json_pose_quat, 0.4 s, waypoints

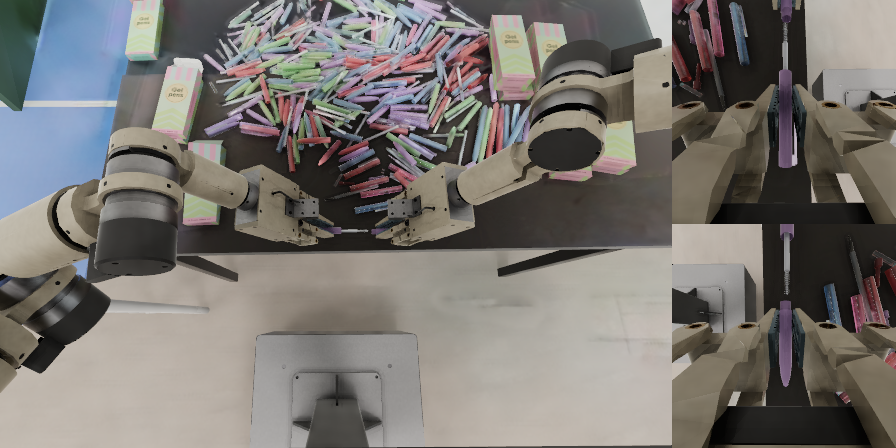R 450 -85 53, 0 37 -93, 100 0 0, 10. L 452 20 56, 0 -50 -86, -100 0 0, 10. Base. Head 0 74. Camera 305 0 592, 28 0 -96, -1 -100 0
{"right": {"position": [0.450, -0.085, 0.053], "rotation": [0.133, -0.696, -0.693, -0.134], "gripper": 0.010}, "left": {"position": [0.452, 0.020, 0.056], "rotation": [0.183, 0.682, -0.683, 0.185], "gripper": 0.010}, "base": [0.000, 0.000, 0.000], "head": [0.000, 1.299]}

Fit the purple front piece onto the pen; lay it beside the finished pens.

{"right": {"position": [0.450, -0.079, 0.054], "rotation": [0.132, -0.696, -0.694, -0.133], "gripper": 0.000}, "left": {"gripper": 0.000}, "head": [0.000, 1.297]}
